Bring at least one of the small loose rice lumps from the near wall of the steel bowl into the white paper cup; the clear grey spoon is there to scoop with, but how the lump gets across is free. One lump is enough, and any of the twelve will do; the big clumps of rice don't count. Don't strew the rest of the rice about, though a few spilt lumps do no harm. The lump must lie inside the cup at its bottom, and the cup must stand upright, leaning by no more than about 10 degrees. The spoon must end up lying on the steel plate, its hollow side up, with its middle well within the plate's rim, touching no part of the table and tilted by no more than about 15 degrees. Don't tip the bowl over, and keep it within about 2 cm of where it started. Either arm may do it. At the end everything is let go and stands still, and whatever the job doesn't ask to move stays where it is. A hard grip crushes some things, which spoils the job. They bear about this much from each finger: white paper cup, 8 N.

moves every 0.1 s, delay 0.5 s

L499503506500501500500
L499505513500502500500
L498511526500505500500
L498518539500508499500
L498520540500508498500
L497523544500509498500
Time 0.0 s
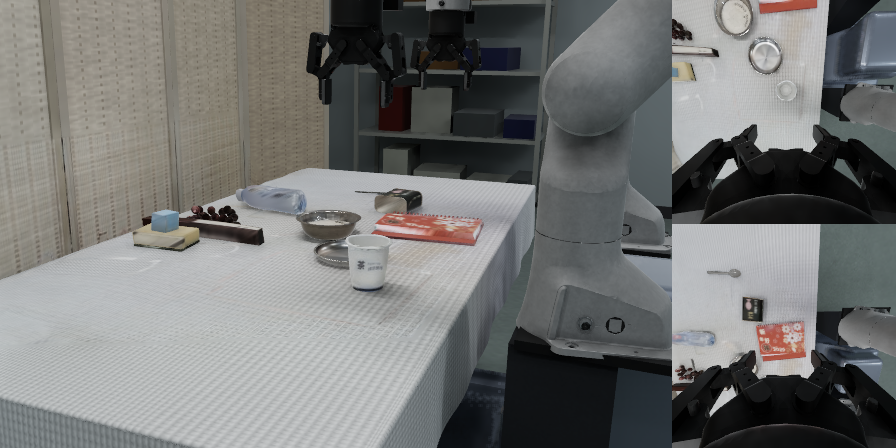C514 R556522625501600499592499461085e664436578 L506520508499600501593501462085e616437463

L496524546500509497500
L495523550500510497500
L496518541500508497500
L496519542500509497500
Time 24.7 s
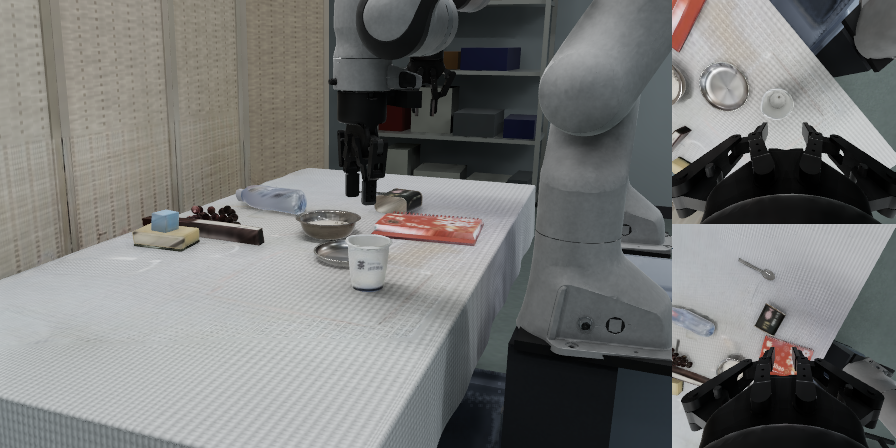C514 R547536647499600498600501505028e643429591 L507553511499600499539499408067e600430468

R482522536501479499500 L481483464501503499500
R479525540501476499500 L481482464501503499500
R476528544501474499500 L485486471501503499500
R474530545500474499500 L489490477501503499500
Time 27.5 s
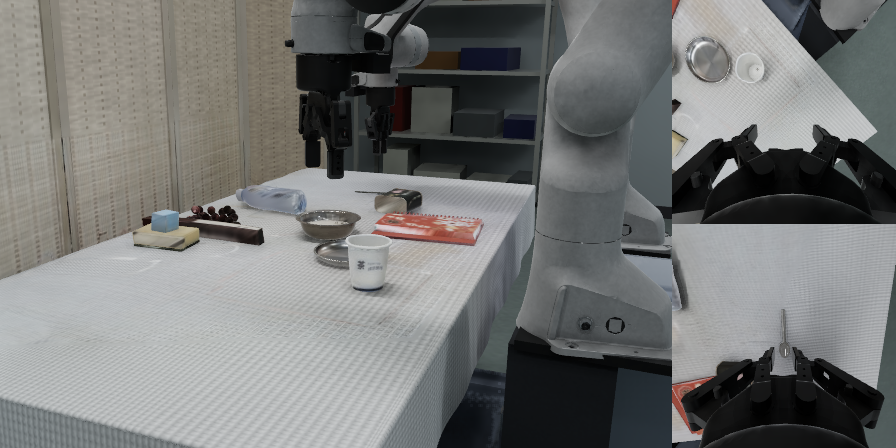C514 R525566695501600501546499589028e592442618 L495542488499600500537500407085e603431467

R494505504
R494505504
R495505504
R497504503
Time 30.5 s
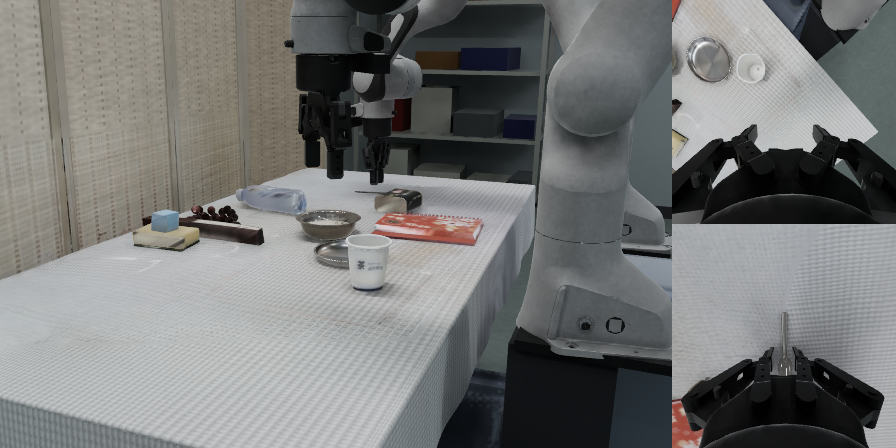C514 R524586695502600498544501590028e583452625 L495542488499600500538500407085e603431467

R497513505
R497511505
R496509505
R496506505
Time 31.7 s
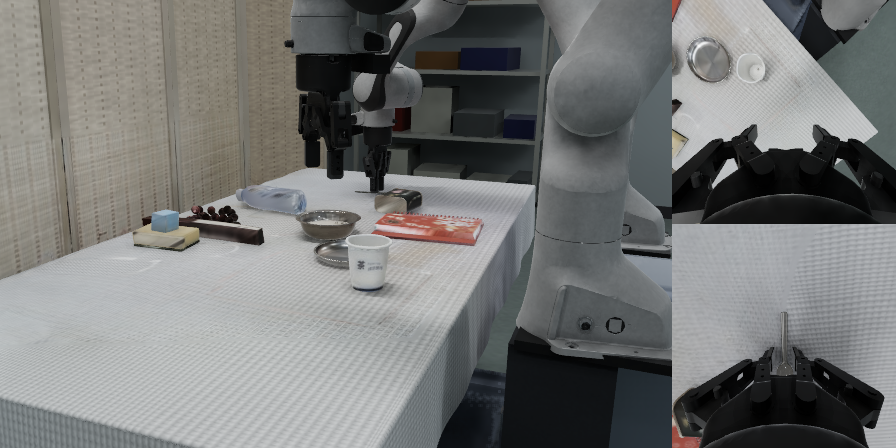C514 R524591696501600499544501590028e581454626 L495542488499600500538500407085e603431467

hold
hold
hold
hold
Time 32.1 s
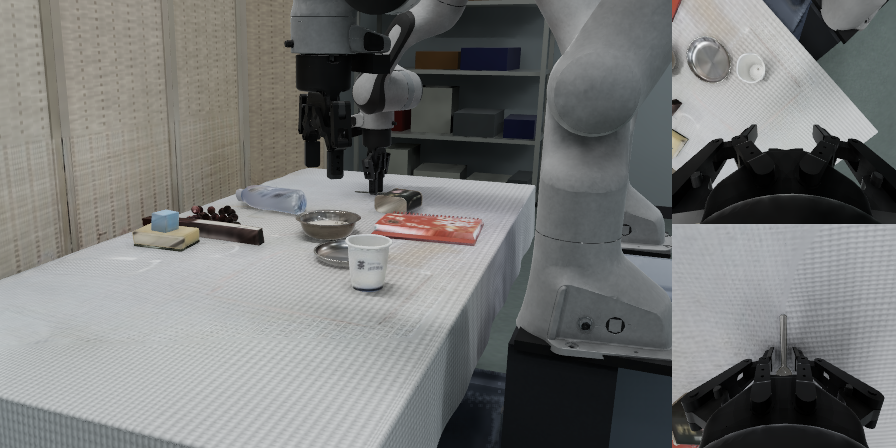C514 R523592696501600500544500590028e581455627 L495542488499600500538500407085e603431467

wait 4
R500499498500500500472
R500499498500500500472
R500499498500500500475
R501499499500500500490
R501499499500500500492
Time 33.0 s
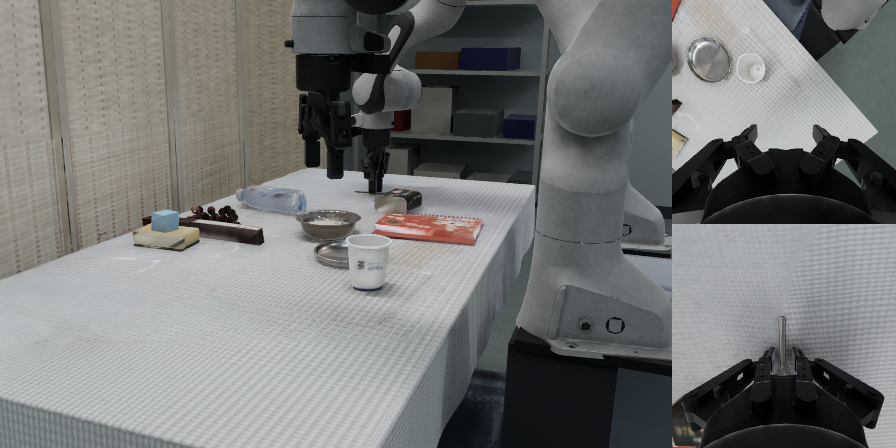C514 R523592697500600500544500590028e580455627 L495542488499600500538500407085e603431467

R501499499500500500492
R501499499500500500492
hold
hold
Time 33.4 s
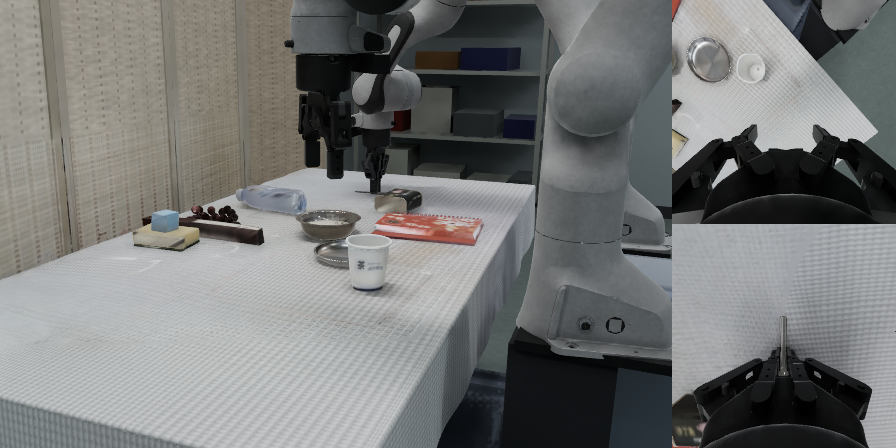C514 R523592697500600500544500590008e580455627 L495542488499600500538500407085e603431467

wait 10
R501494499
R501489499
R500473500
R501459500
R501444491
R501433483
R501444469501500499492
R500458459
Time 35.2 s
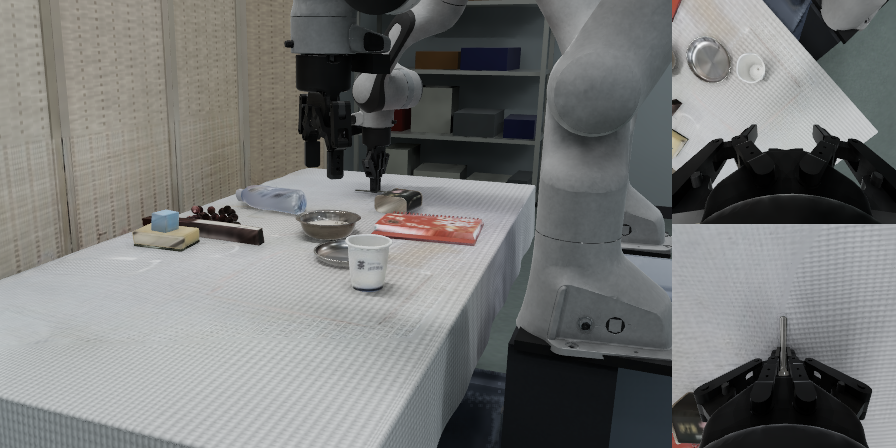C514 R522590697499600500544500590008e582453626 L495542488499600500538500407085e603431467

R500474453502501498492
R503488464502501497492
R502496465503501497492
R500499466503501497492
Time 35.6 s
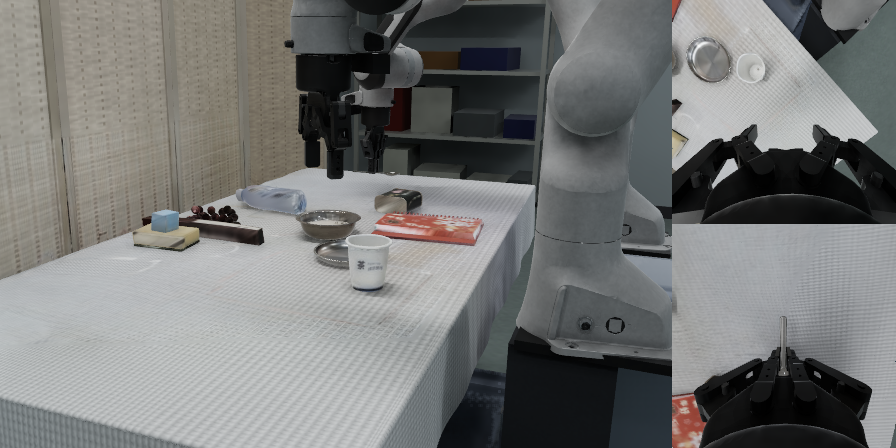C514 R521575695497600498544503590008e587447622 L495542488499600500538500407085e603431467

R497500462504502498492
R497500470504501499492
R496499467504501499492
R496498465504501500492
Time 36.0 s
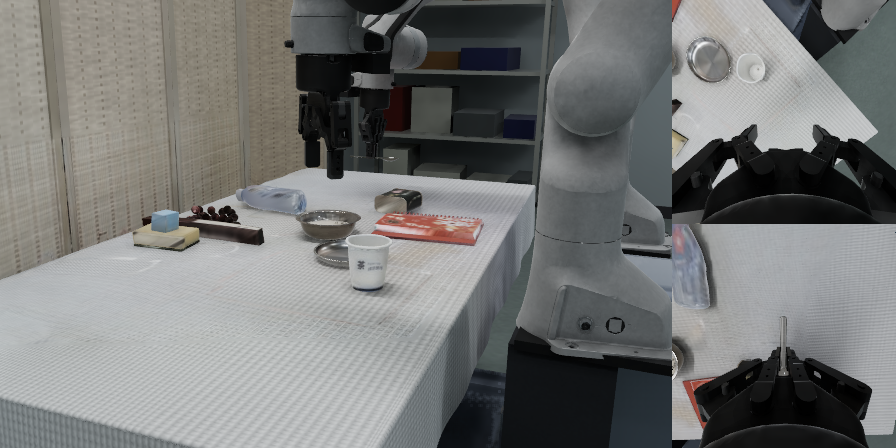C514 R519566680496600497543504590008e595439614 L495542488499600500538500407085e603431467

R495498461504502500492
R495498469504501500492
R495499467504501500492
R495499466504501500492
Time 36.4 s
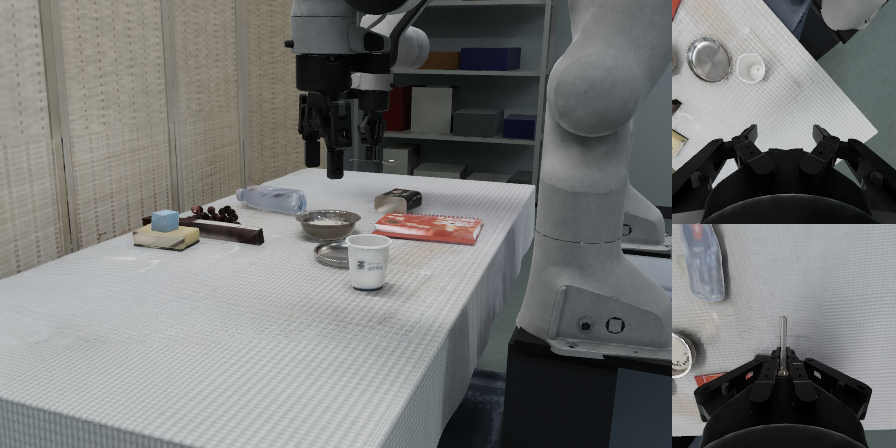C514 R519566670497600497543504590008e597437611 L495542488499600500538500407085e603431467

R494499462505501500492
R495499470504501500492
R494499468504501501492
R493498466504501501492
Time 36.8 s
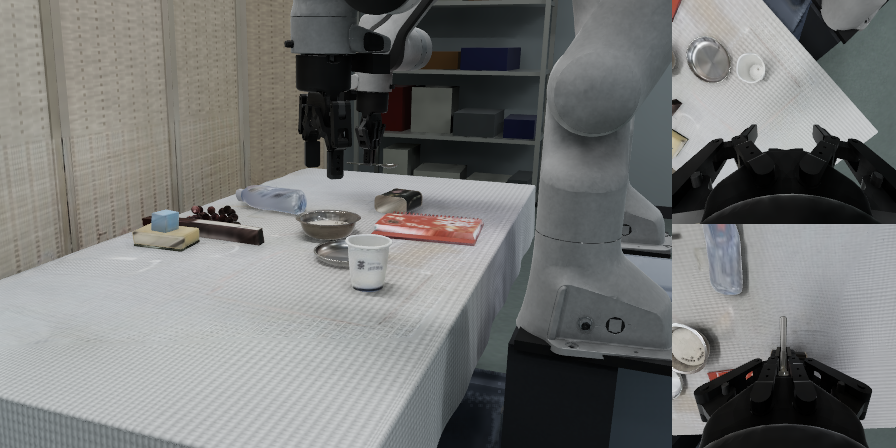C514 R517566658496600498543504590008e599435607 L495542488499600500538500407085e603431467

R492499462504502501492
R493499470504502501492
R493499467504501501492
R493499466504501501492
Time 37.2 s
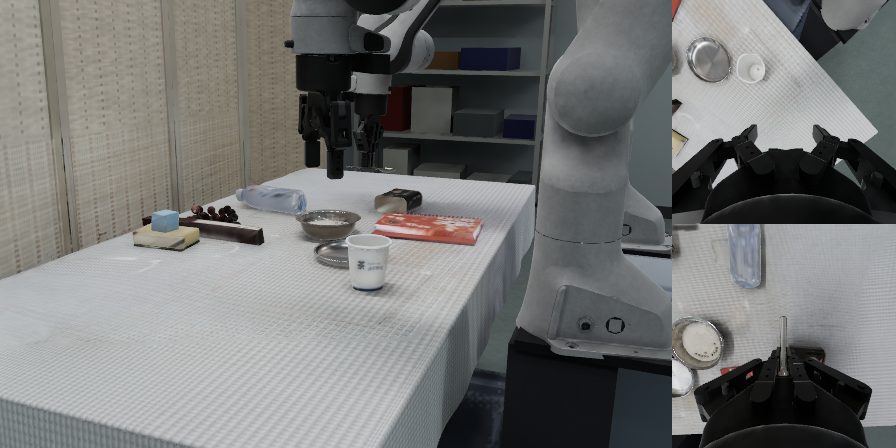C514 R516566647496600499543503590008e602434604 L495542488499600500538500407085e603431467

R492499461504501501492
R492498469504501501492
R492498468504501502492
R491498466503501502492
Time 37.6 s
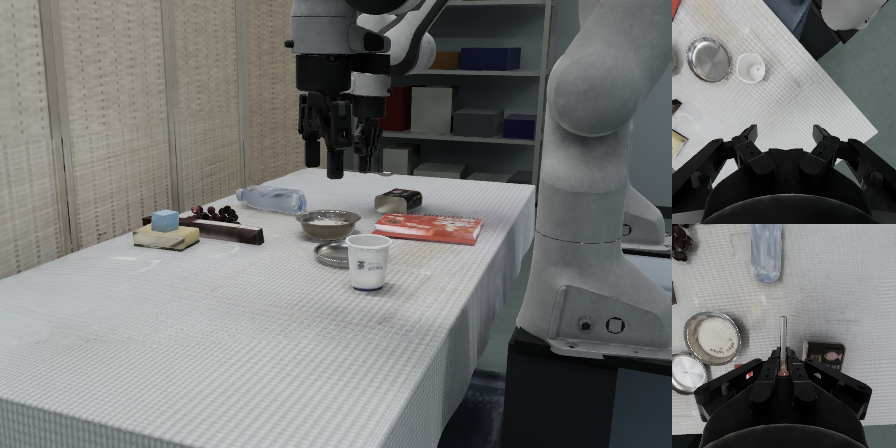C514 R514566635495600499544503590008e603433601 L495542488499600500538500407085e603431467

R491499461503501502492
R492499469503501501492
R491499467504501502492
R490499466504501502492
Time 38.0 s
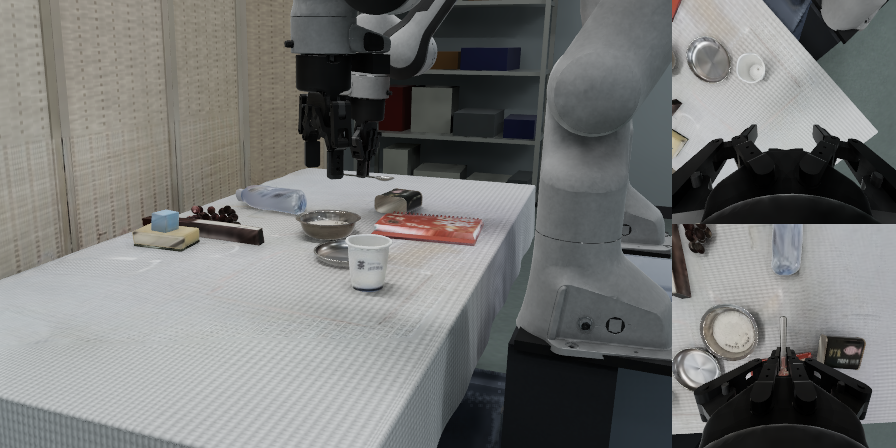C514 R512566622495600500543502590008e604432598 L495542488499600500538500407085e603431467

R489499461504502502492
R491499468503501502492
R490499466503501502492
R490500465503501502492
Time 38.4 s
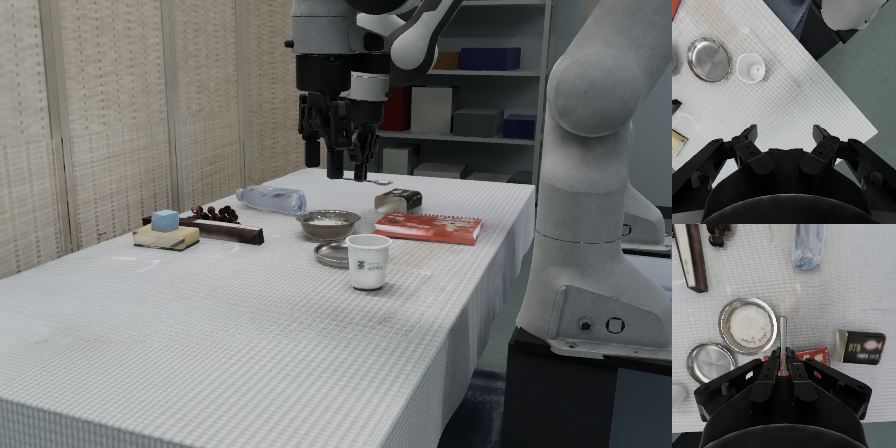C514 R511567611494600501543502590008e605432596 L495542488499600500538500407085e603431467

R489500461503501502492
R489500469503501502492
R488502467503501502492
R486504465503502502492
